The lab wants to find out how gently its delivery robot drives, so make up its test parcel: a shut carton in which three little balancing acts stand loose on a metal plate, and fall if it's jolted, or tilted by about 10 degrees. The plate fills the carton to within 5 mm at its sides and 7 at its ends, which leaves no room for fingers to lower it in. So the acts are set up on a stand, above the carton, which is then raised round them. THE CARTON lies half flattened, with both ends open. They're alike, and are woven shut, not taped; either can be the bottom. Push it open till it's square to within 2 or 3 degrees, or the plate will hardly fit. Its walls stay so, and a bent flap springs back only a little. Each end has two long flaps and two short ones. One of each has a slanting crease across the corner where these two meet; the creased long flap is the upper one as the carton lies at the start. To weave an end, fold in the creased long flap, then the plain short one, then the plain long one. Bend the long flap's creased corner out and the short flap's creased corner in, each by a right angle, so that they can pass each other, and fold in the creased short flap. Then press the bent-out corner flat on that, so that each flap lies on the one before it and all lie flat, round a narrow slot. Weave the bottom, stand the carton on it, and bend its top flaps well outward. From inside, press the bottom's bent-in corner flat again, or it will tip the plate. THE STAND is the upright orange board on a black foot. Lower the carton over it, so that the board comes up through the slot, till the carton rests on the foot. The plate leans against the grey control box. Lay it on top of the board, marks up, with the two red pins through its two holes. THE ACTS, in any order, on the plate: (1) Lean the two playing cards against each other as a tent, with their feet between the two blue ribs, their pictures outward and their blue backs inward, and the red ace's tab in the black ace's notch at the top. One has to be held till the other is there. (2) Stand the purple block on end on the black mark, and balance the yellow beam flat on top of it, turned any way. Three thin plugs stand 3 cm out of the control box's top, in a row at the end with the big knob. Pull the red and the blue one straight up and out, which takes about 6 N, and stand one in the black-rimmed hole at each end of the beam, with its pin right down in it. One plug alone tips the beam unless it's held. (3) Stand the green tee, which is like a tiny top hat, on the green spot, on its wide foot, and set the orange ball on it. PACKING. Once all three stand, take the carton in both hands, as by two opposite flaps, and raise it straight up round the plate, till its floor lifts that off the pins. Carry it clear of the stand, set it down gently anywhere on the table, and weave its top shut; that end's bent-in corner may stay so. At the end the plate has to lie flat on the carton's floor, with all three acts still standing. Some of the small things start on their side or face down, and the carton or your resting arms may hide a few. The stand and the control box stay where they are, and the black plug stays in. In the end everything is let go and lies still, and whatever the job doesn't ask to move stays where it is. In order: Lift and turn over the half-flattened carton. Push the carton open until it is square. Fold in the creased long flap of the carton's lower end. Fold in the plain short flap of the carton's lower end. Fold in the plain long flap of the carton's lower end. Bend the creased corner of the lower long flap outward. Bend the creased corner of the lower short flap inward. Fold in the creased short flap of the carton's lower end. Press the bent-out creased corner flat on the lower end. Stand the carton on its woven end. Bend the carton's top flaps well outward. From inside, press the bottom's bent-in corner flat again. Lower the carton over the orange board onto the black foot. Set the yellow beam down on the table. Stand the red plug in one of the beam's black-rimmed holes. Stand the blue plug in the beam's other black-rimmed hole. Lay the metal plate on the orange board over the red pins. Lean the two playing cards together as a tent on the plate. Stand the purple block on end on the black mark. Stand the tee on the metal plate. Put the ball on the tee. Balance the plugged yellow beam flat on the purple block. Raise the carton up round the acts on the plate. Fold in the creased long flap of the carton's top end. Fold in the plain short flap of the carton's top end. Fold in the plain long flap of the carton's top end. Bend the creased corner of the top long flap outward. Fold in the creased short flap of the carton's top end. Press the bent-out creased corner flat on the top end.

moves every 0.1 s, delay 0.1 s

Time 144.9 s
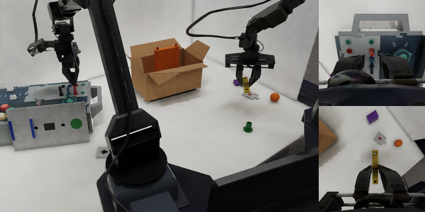C534 R573621459509598517598495479017 L430612454501600499518499402028

R488505472499494497490
R483507471500495497490
R478508465500493496490
R483508474500494496490
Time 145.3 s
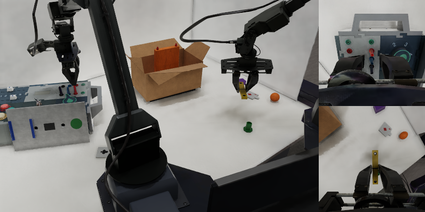C534 R567620448508598518599495486017 L430612454501600499518499402028

R479509479500495497490
R473510480501497497490
R467511475501496497490
R475510480501496497490
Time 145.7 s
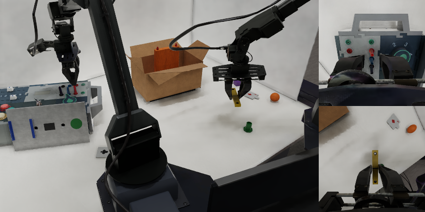C534 R559622440508598520599494491017 L430612454501600499518499402028

R474511484501498498490
R469513486
R464514483502500498490
R472512486
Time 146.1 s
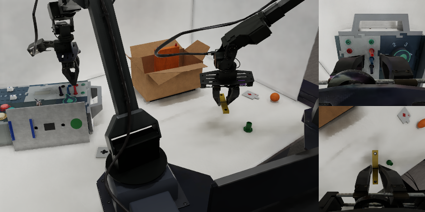C534 R549623434507598521600494492017 L430612454501600499518499402028

R471514488502501499490
R467516491502502500490
R462517490502502500490
R471514492
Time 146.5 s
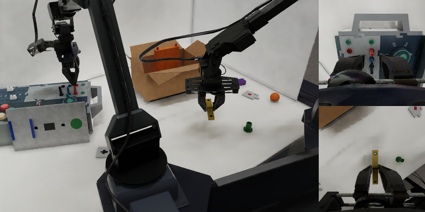C534 R537626431506597523599496490017 L430612454501600499518499402028

R471515494501503501490
R466517496501504501490
R461519496502505502490
R471516496501503501490
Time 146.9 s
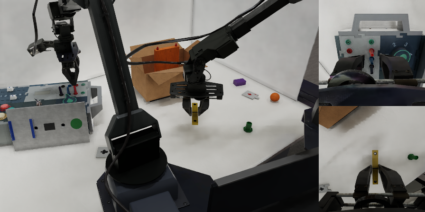C534 R526630430504597523599499486017 L430612454501600499518499402028

R472519496501503501490
R468523497501504502490
R473522498501503501490
R484523497
